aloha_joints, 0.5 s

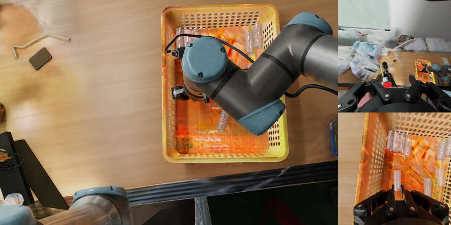R joints 130 -61 97 -129 -86 -140, 396 139 46, 0 9 -100, 0 -100 -9, 22. L joints 0 -87 -27 -158 62 -90, 258 619 707, 47 -4 -88, 0 -100 4, 88. Camera 220 114 906, 17 12 -98, -14 -98 -15
[0.000, -1.524, -0.475, -2.752, 1.085, -1.572, 1.00, 2.261, -1.062, 1.693, -2.259, -1.506, -2.448, 0.25]

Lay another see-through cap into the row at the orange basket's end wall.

[0.000, -1.524, -0.475, -2.752, 1.085, -1.572, 1.00, 2.135, -1.006, 1.556, -2.122, -1.573, -2.447, 0.00]
